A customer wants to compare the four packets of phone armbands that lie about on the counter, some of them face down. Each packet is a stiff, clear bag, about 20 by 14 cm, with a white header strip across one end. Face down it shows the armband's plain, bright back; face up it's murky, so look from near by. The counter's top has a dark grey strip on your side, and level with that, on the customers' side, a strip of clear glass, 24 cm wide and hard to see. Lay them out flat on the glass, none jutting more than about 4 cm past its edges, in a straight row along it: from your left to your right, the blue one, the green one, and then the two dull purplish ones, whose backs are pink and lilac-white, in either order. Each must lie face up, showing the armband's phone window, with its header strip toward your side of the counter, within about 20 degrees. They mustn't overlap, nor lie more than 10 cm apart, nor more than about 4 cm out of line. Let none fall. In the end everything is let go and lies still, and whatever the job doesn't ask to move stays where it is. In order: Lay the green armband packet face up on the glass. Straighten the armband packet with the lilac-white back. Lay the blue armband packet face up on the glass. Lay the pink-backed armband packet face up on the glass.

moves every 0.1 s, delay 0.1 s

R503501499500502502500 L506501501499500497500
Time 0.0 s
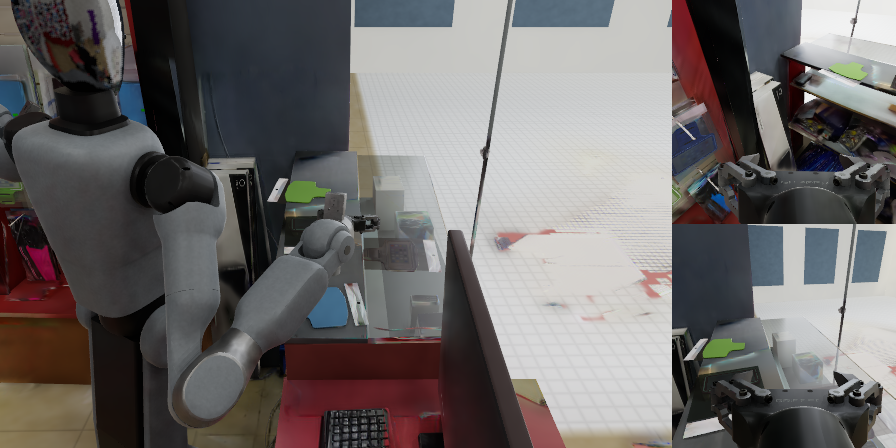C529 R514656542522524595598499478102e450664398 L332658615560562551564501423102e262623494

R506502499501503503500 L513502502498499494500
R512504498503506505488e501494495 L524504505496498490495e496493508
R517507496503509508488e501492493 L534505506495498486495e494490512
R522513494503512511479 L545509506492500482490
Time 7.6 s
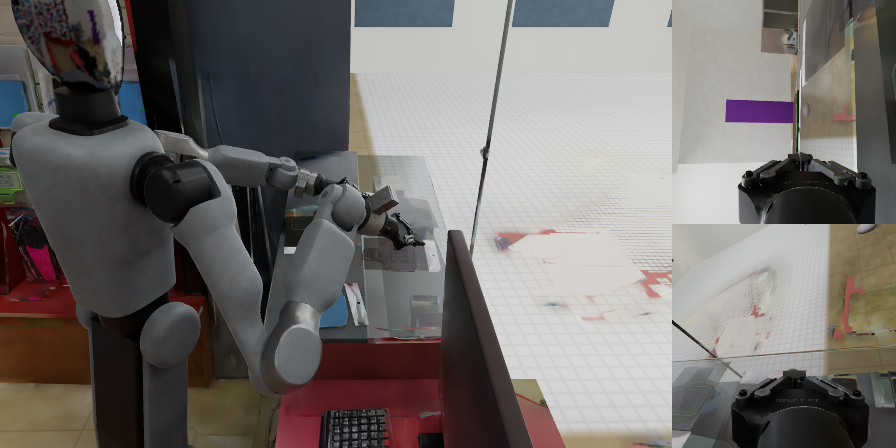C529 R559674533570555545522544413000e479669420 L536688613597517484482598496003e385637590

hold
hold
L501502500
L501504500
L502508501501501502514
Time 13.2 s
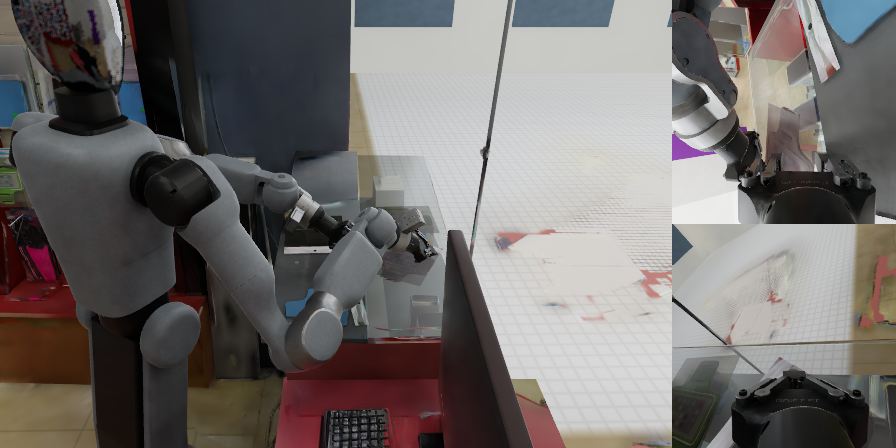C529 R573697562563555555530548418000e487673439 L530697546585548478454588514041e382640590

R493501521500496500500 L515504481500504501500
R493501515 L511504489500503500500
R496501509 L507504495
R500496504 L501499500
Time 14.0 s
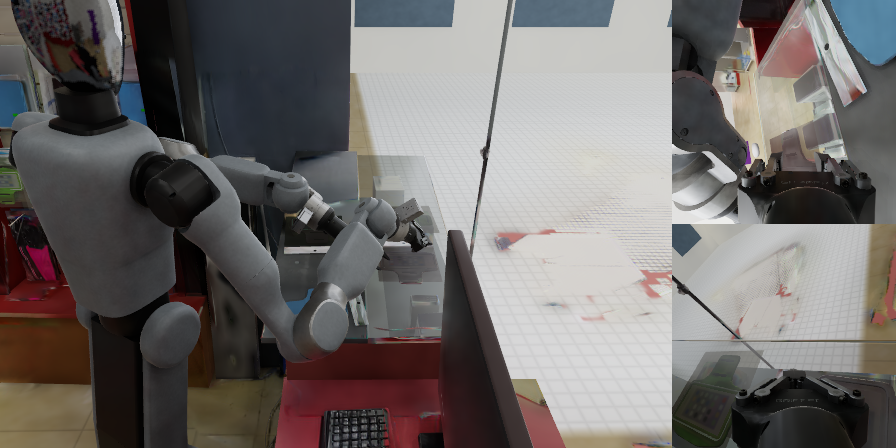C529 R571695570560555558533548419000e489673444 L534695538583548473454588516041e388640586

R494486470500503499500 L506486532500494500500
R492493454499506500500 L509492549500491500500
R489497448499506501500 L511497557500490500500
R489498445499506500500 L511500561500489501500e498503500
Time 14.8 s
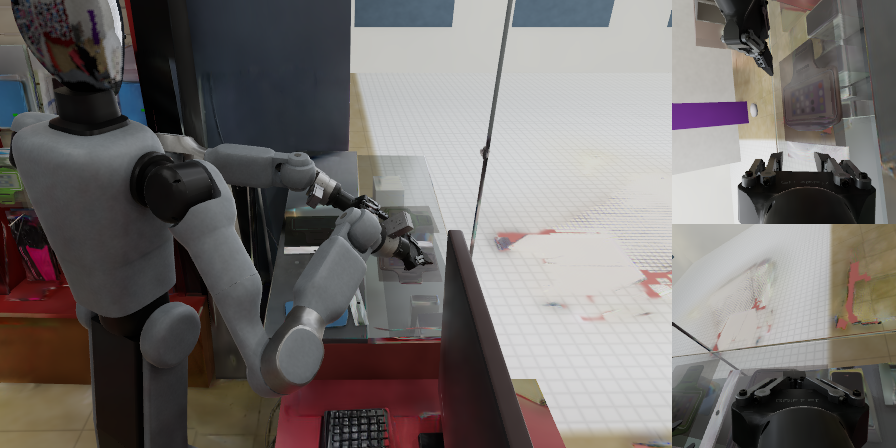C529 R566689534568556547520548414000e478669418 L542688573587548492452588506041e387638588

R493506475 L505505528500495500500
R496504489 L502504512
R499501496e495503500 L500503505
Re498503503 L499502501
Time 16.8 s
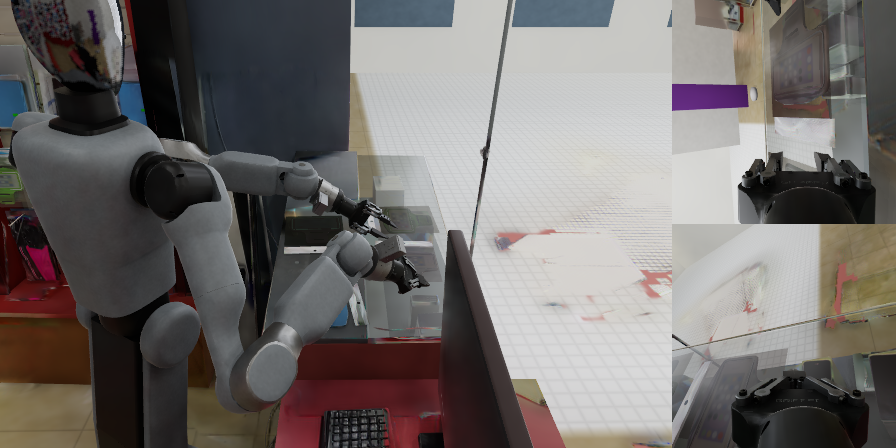C529 R563698525569556545517548414000e468669411 L543696580588547498453588503041e388641586

R515501514500498500500 L484504488500504501500
R522501518500497500500 L478504489500505501500
R526500523500496500500 L474504482500507501500
R527501528500496500500 L473504476500508501500
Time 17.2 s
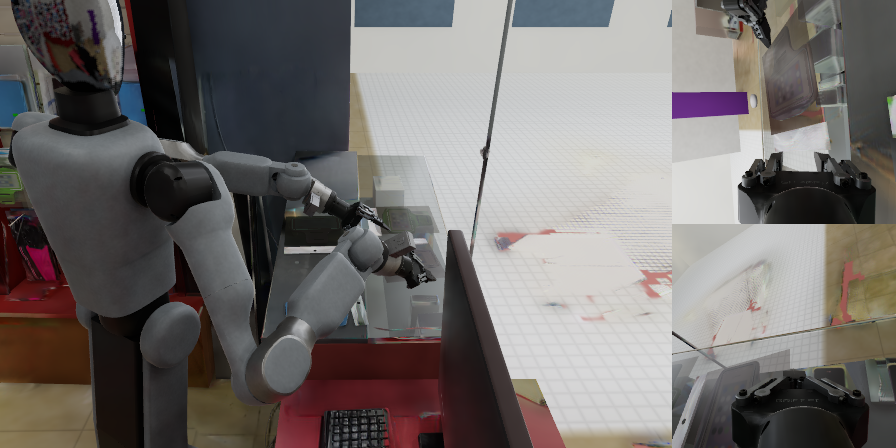C529 R569698532568556547520548415000e474670417 L537696577588547494453588505041e383641589

R525500532500496499500 L476504469500508501500
R521501535500495499500 L479504466500508502500
R516501537500495499500 L485505462500508502500
R513501537500496500500 L489504461500508501500
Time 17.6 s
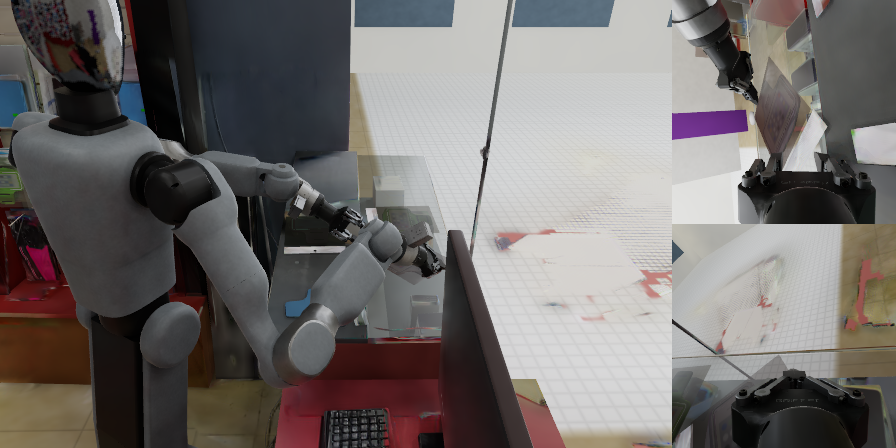C529 R578698545565555552526548416000e484670427 L529697568587548486453588510041e377642592

R507501538500495500500 L494504459499508501500
R503502538500495500500 L498504460499507501500
R499502533500496500500 L502504463500507501500
R496502529500496500500 L504504466500506501500
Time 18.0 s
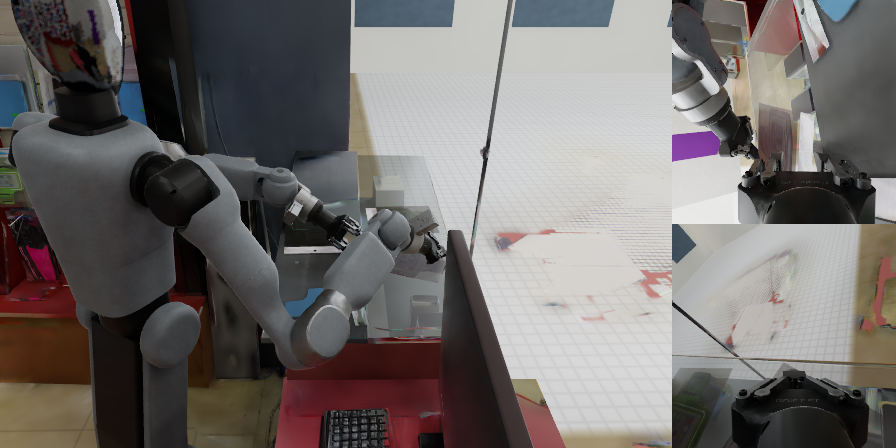C529 R580697560563554556532548418000e490671438 L528697554585548477454588514041e378643591

R496503519 L504504478500504501500e509505493
R498503511 L503504488
R501497505e508494500 L499498495
R504491501e510490497 L495492497
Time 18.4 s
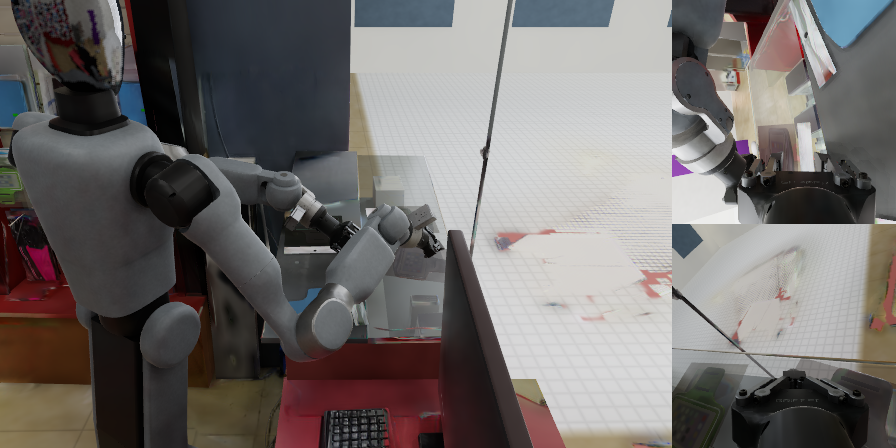C529 R579697567561554558534548419000e492671443 L529697546583548473454588516041e381644589

R508479498 L493480497
R507472499 L495469498
R505479500 L498477496
R503491499 L499491496
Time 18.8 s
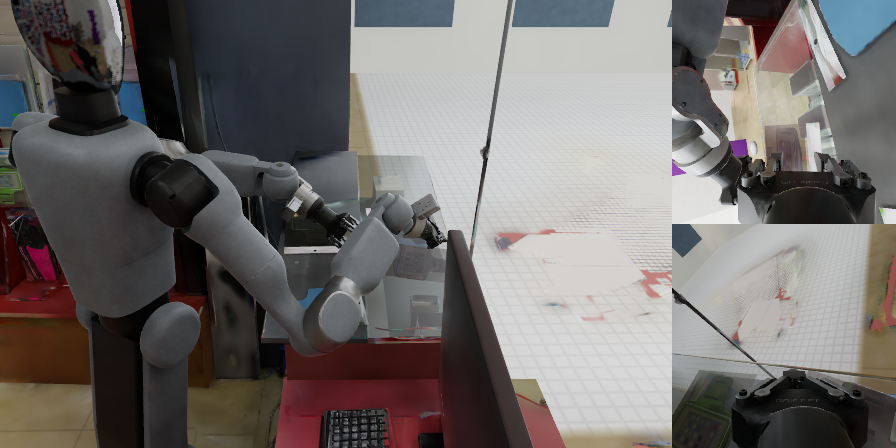C529 R581690567561555558534548419000e495668443 L527690546583549473454587516041e379641591

L499500497
L499501498
L499501498
L499500498
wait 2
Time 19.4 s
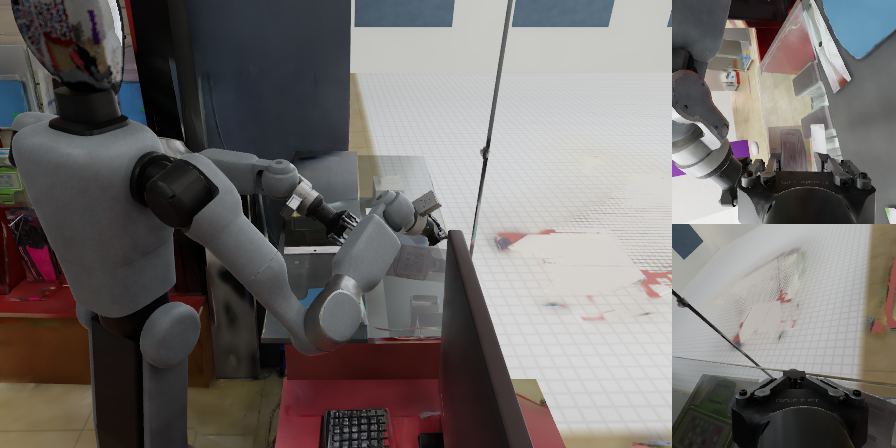C529 R581688567561554558534548419000e495667443 L527689545583549473454587516041e379641591

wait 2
R497500490 L498495502
R494500479500502500500 L496490503
R490499463500505500500 L492484510500499498500
R484498454500506501500 L489482516499498498500
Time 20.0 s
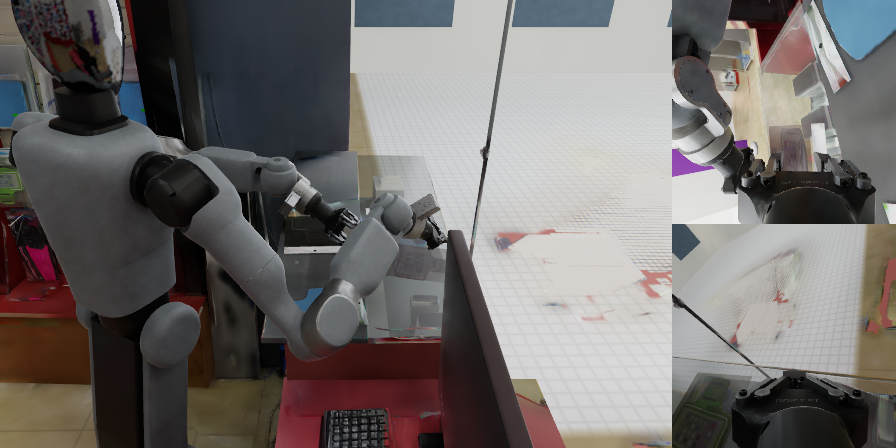C529 R580689561562555556532548418000e493667438 L525687546583549473454587516041e377640592

R483499449499507501500 L484484528499495498500
R484500449499507500500 L481483535499494497500
R483503450499506500500 L477491544499492497500
R483505449499506501500 L477497550499489498500
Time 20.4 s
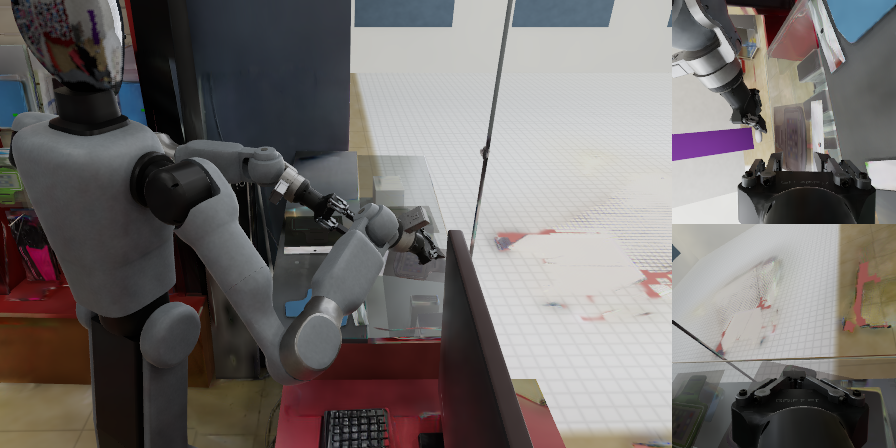C529 R574689540567556549523547415000e485666423 L518682559586546479455589511041e367639597

R486504459500505501500 L480507547500489500500e471511502
R489504470500504501500 L486509542501490500500e479512498
R494511485 L491513532500492501500
R498519495 L494512527501493502500
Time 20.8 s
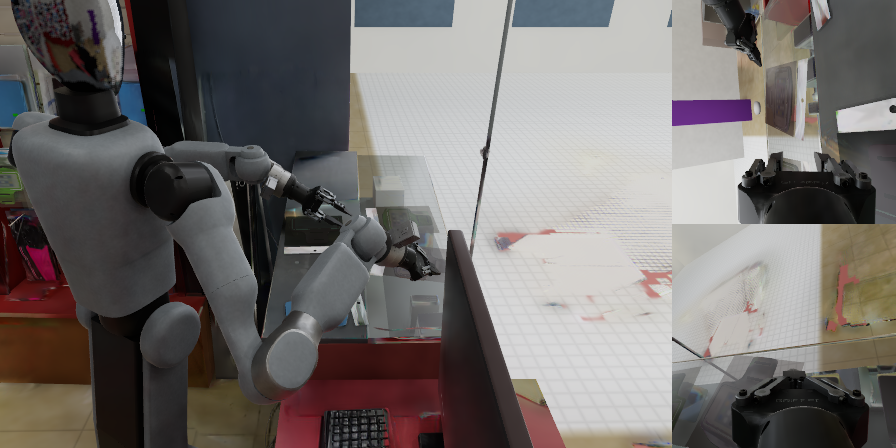C529 R569691526569557545518547413000e476665412 L511685578588546492454589505041e357642598

R499522500 L499511517501495502500
R500520499 L501512510
R501512502 L502509503
R501507504 L501504501
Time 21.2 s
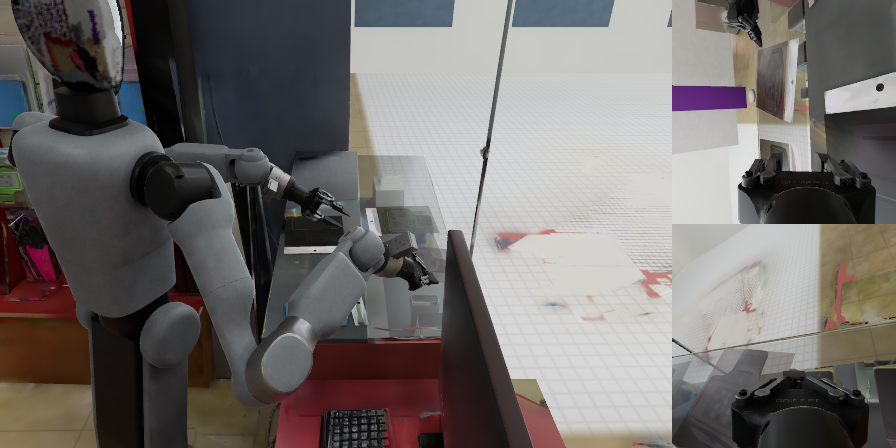C529 R569698525569557544517547413000e474666412 L510689584588548498452588503041e356643598

R502501512
R503500517
R504500521
R504500521
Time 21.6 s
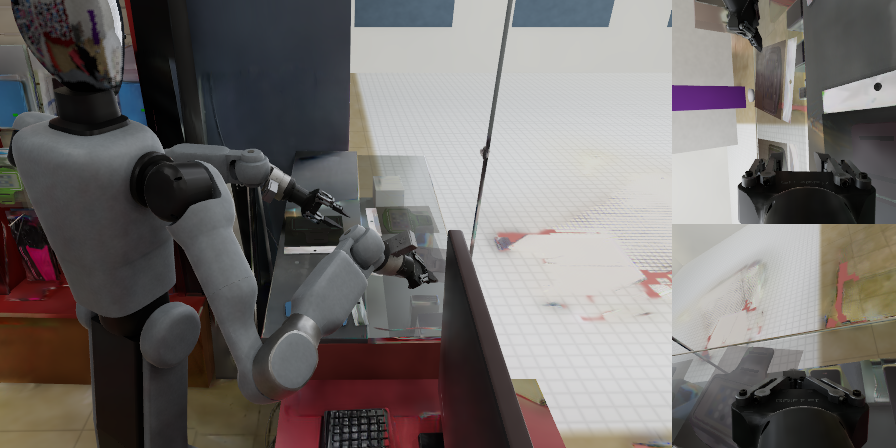C529 R569698530569557544517547413000e476668415 L510689584588548498452588502041e356643598

R504500521
R503500520
R503500515
R502501510
